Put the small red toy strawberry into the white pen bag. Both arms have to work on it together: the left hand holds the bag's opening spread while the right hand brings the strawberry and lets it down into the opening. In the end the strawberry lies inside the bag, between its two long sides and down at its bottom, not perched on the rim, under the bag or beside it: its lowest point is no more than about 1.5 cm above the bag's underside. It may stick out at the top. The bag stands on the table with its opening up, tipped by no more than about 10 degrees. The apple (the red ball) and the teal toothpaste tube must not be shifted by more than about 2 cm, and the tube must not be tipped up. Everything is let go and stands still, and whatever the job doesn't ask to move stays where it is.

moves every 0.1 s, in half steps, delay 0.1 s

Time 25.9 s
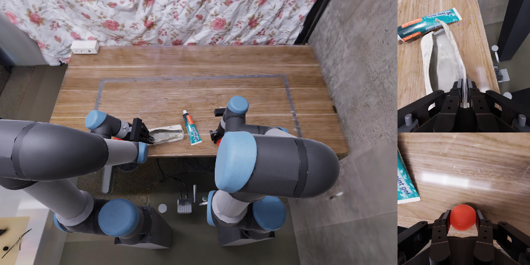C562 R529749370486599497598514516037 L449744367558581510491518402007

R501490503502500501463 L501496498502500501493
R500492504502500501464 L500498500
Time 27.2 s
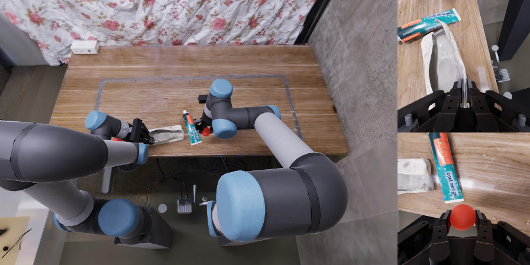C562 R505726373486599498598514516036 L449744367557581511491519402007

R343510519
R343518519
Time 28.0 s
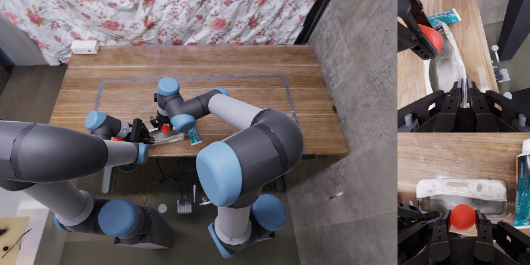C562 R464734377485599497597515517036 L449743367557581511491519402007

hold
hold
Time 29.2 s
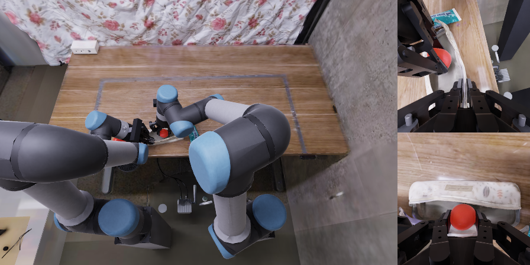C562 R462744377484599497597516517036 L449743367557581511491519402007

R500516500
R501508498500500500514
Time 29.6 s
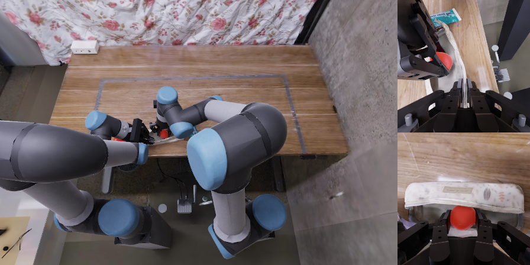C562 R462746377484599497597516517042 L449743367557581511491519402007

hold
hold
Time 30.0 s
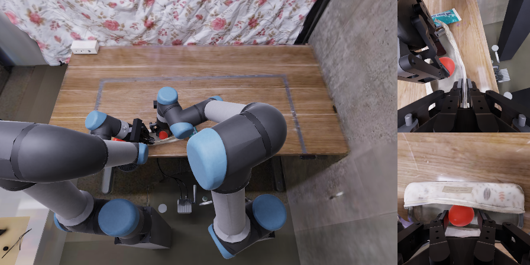C562 R462746377484599497597516517046 L449743367557581511491519402007

R501494498
R503488499
R503470499
R504456500
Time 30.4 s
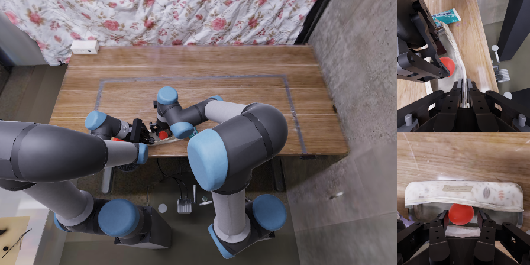C562 R463745377484599497597516517046 L449743367557581511491519402007

R508436502 L501500503500500500514
R510428506 L500500504
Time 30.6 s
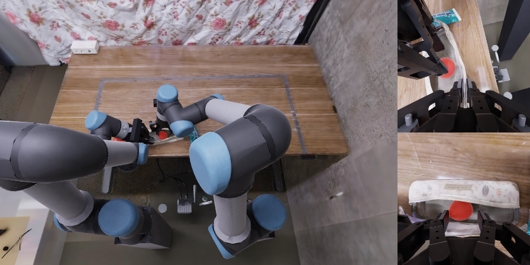C562 R463741377484599497597516517046 L449743367557581511491519402007

R515422514 L499500509500500500510
R518422520 L497500512
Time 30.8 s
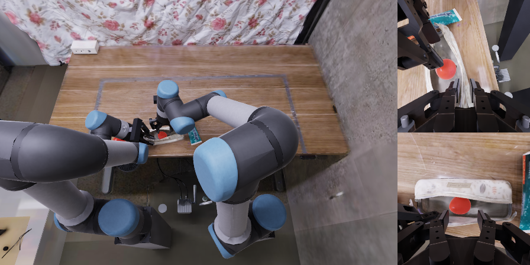C562 R464735377484599497597516517046 L449743367557581511491519402019

R525426529 L497502512498500499508
R529430533 L497502510498500499511
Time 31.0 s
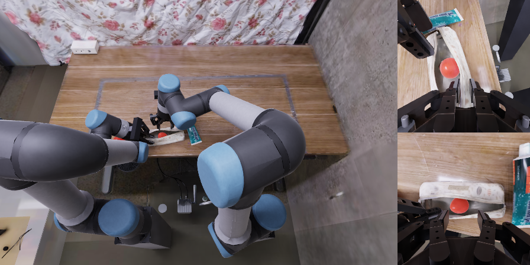C562 R467727379485599497597516517046 L449743369557581511491519402018

R532440540 L497490505498500499519
R535444544 L496476502500500500509
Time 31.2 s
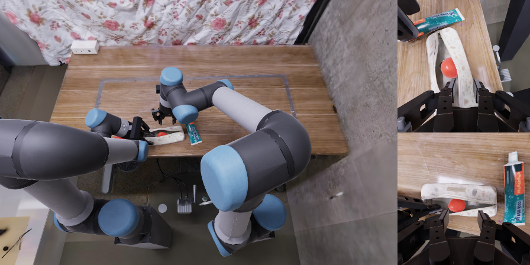C562 R470722382484599497597516517046 L449743369558581510491519402029

R531456541 L489450498500500500510
R528464535 L484436495
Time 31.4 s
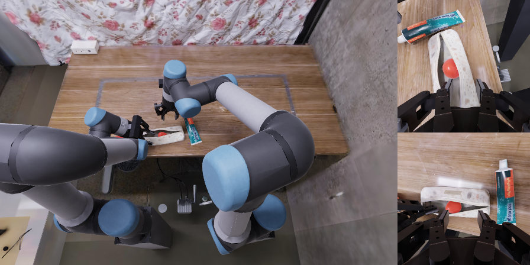C562 R473718386484599497597516517046 L449740369557581510491519402037

R518478524 L473428491
R513484517 L465432489
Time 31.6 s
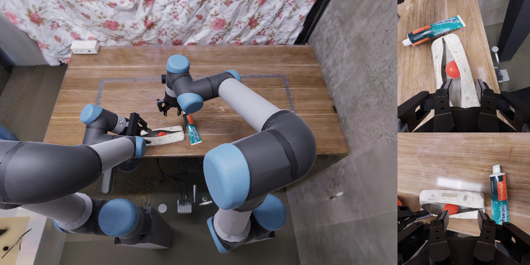C562 R474717388484599497597516517046 L447734369557581510491519402039

R505490507 L467448490
R502492504 L475464492
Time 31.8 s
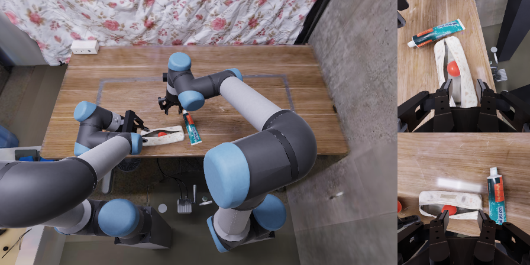C562 R475716389484599497597516517046 L443727367557581510491519402039

R499492502 L488484497
R499492502 L494492499
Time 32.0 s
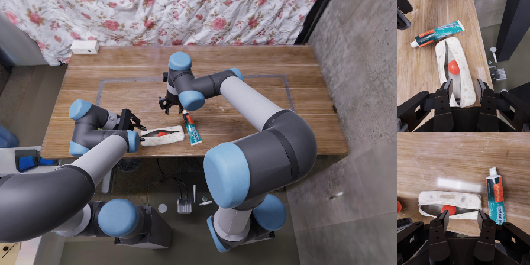C562 R475716389484599497597516517046 L442726367557581510491519402039

R499496502
hold
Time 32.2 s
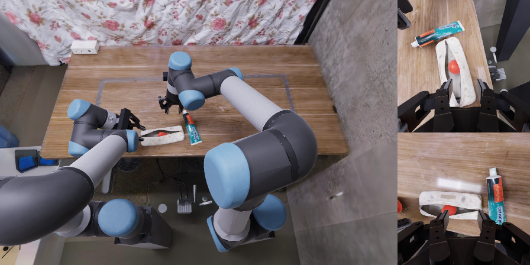C562 R475715390484599497597516517046 L442725367557581511491519402039

hold
hold
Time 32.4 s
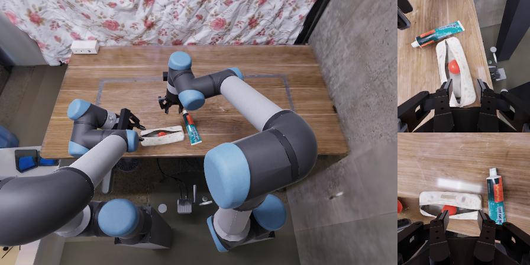C562 R475715390484599497597516517046 L442725367557581511491519402039

hold
hold
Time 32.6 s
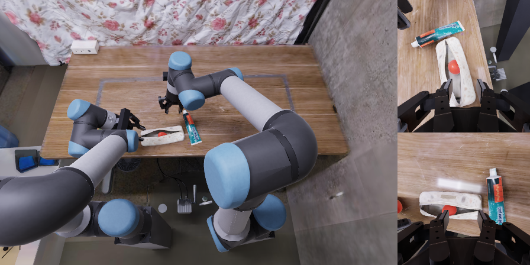C562 R475715390484599497597516517046 L442725367557581510491519402039

hold
hold
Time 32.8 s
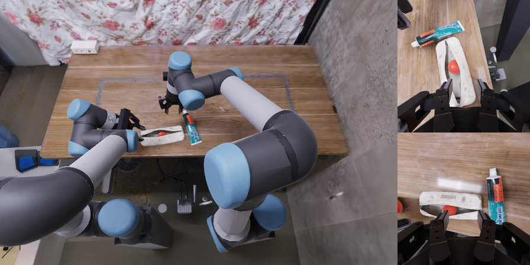C562 R475715390484599497597516517046 L442725367558581510491519402039

hold
hold
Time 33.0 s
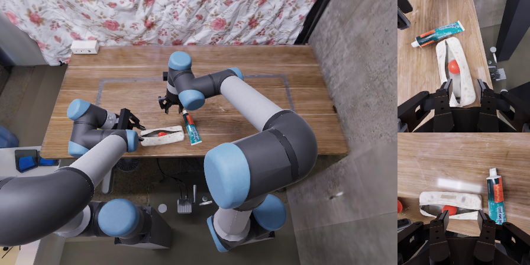C562 R475715390484599497597516517046 L442725367558581511491519402039

hold
hold
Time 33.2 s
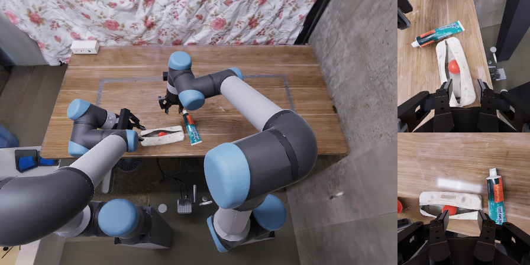C562 R475715390484599497597516517046 L442725367558581511491519402039

hold
hold
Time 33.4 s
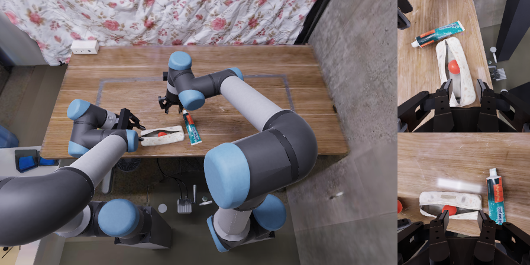C562 R475715390484599497597516517046 L442725367558581511491519402039

done
